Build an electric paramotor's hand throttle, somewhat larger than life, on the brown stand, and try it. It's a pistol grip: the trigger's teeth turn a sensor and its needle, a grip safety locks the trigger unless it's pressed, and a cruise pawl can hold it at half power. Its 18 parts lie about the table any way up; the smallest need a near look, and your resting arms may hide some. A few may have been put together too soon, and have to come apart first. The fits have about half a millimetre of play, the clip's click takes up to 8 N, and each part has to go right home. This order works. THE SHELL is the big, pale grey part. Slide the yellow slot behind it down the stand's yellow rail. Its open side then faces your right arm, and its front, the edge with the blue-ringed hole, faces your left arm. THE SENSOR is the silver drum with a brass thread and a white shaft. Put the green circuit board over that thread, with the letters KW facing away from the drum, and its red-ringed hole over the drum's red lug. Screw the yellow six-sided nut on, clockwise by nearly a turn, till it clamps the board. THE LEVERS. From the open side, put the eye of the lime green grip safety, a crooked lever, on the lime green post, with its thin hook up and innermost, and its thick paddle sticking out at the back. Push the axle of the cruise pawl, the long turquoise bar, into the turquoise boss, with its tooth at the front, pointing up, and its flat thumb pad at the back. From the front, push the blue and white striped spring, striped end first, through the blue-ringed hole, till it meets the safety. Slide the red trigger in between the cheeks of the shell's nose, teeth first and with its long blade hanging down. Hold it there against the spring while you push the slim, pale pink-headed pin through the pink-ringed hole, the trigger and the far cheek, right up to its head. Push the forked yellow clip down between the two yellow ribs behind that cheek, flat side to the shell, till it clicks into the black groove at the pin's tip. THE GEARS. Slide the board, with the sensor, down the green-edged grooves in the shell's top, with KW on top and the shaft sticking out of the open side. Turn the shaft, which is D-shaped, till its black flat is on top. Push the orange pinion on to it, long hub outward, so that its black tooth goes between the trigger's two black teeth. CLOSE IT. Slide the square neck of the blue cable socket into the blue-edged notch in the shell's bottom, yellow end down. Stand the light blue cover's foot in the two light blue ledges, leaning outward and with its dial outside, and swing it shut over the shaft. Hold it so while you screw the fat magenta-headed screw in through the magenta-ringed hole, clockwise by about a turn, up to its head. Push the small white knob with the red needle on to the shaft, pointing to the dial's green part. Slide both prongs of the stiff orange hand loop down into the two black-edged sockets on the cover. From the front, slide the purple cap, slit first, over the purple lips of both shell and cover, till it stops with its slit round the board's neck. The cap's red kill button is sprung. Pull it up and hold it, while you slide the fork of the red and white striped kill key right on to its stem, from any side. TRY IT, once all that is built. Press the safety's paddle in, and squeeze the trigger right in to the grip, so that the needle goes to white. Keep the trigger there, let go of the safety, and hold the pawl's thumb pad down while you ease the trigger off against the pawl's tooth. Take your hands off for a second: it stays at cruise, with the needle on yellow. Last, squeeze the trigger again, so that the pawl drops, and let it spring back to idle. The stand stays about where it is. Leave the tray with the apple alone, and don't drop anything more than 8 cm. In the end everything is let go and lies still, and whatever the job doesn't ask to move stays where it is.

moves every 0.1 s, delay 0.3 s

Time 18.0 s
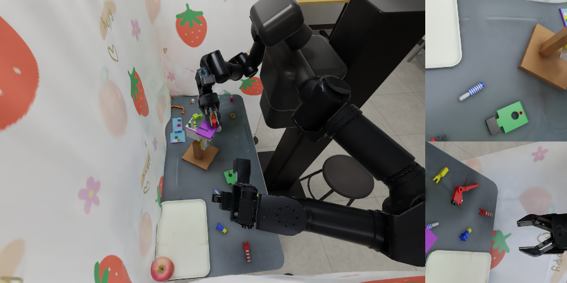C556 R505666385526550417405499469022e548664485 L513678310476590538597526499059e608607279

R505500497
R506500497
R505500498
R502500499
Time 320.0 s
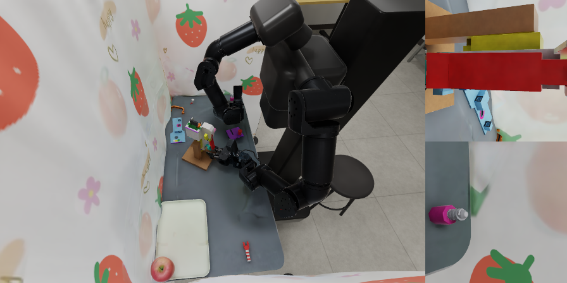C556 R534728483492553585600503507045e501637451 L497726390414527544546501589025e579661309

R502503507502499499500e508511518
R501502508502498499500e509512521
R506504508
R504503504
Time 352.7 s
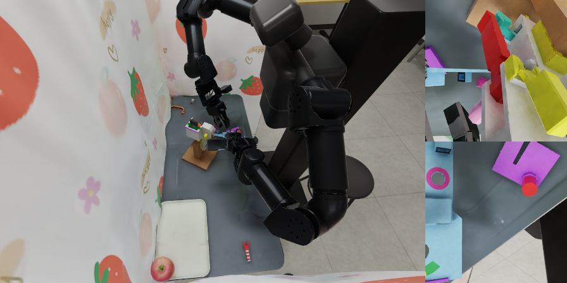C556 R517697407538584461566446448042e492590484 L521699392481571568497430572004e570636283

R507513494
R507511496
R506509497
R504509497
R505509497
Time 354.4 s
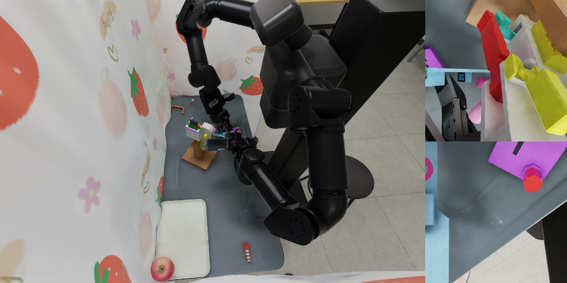C556 R521706403539584461566446448042e490598480 L521698392481571568497430572004e570637283

R499500500500500500472
R499500500500500500472
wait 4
L500500501500500500514
L500500501500500500510
L500500500500500500507
L500502498
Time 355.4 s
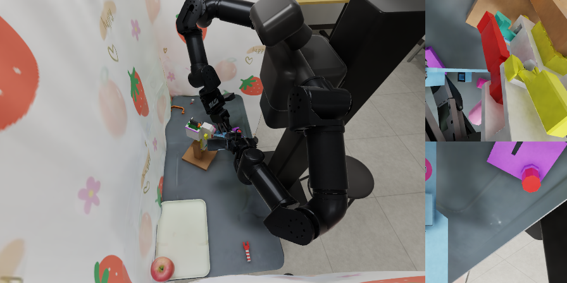C556 R521706403539584462566446448030e490598479 L521699392481571568497431572005e570637283

L500502498
L500502498
L502493490
L505483482
L505478478
L506479479
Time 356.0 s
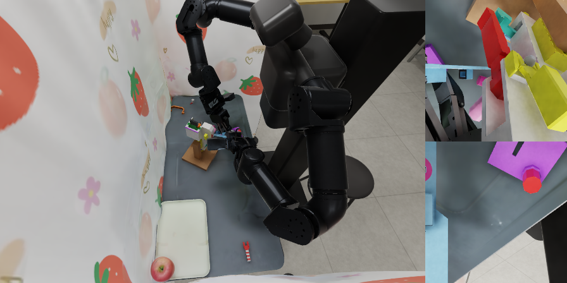C556 R521706403539584462566446448030e490598479 L521698392481571568497430572013e570635282

L503488487
L501496496
hold
hold
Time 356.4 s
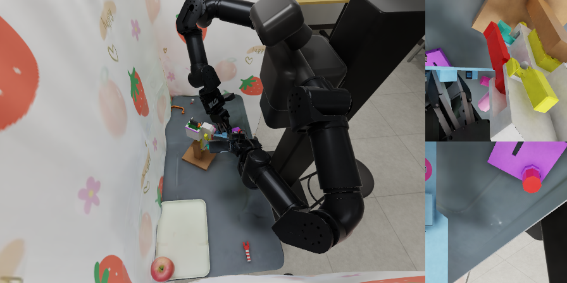C556 R521706403539584462566446448030e490598479 L523690384481571568498430572013e572625277

hold
Re497489489
Re494480478
R500500502e494476472
R499500502e496475469
R499501502e497474465
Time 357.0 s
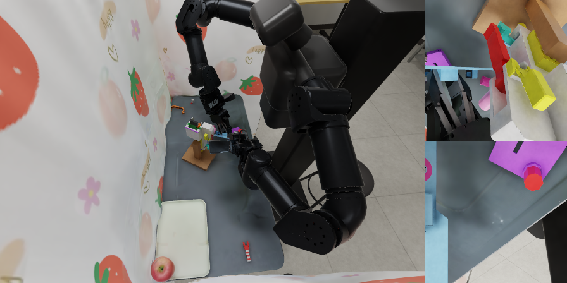C556 R521706403539583461566445448030e489596477 L523690384481571568498431572013e572624276

R498501502e499474462
R497501503e501474459
R496500503e503474457
R495501503e505476455
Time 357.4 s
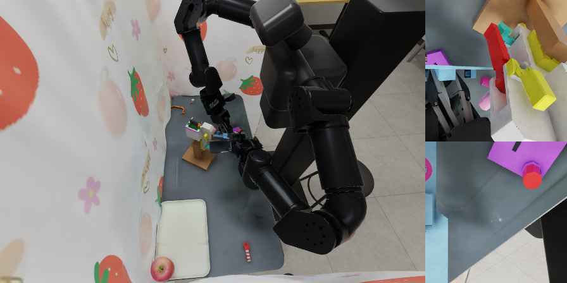C556 R522706402539583461566445448030e488588467 L523690384481571568498430572013e572624276

R495501503
R496501503
R497499500
R498499500
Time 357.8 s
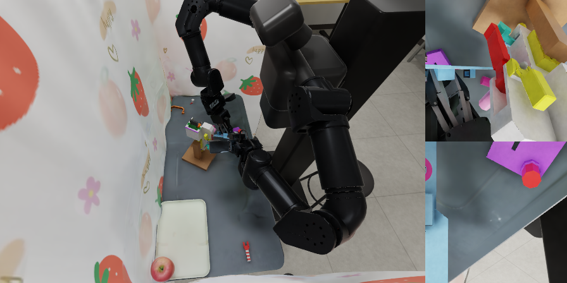C556 R522706403539584462566445448030e488582456 L523690384481571568498430572013e572624276

hold
hold
hold
R494501507494502496490
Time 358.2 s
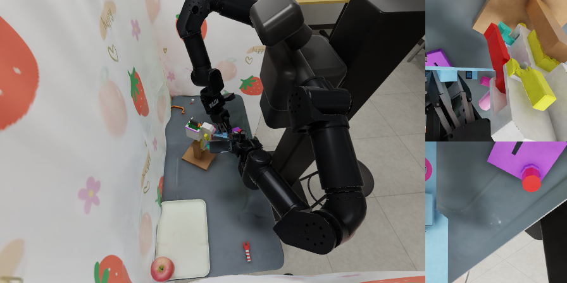C556 R521706403539584462566446448030e489580453 L523690384481571568498430572013e572624276

R489502514488505492490
R485505520487507491490e497527556
R487505520486507491490e501531558
R486504517485509491490 L499512496495499506500
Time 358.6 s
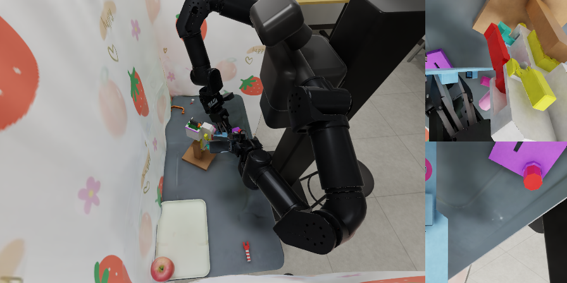C556 R520706404542579456563440451030e489581456 L523690384481571568498430572013e572624276

R487505518486508491490 L498524493490498512500
R487505518487508491490 L504529495490498513500
R486505518487508491490e512530536 L505529496490498512500
R485501517487508492490e514529536 L505531495490497511500
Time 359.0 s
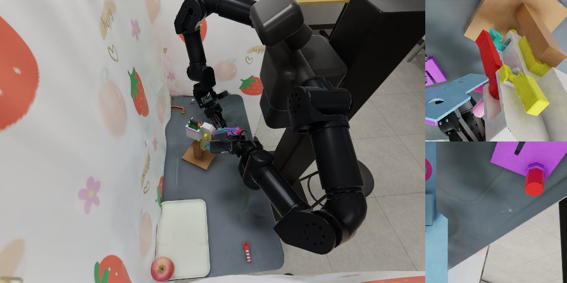C556 R514706411547562437550423461030e489591475 L521693382474573563502435576013e573624276

R483497514487510492490 L504531495490497512500
R484492508487509492490 L505532497490497512500
R484490505487509492490 L504532500490498512500
R485487500487510493490 L503531506489498512500
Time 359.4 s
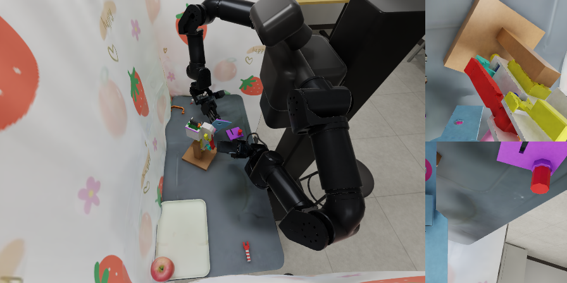C556 R508706418546542421536411473030e493602487 L520704379456575550511449586013e578631280

R487486498487511493490 L501530510489497512500
R489483495486511494490 L500524520490497512500
R490484493487511494490 L499520524490498512500e514535537
R490484492487511494490 L499513529490498513500e513533540
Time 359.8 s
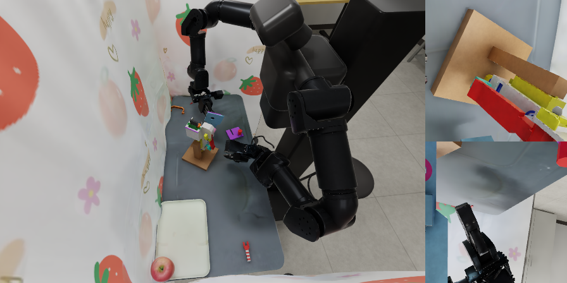C556 R502700419538520410523403488030e496608492 L520716379439571536517467593013e583641287

R490484491487511495490 L499511528489497512500
R491487489489512496490 L499509530490498512500
R493490489490511496490e511515509 L498507527492498511500
R496493491492508497490e510514508 L499506520494499507500
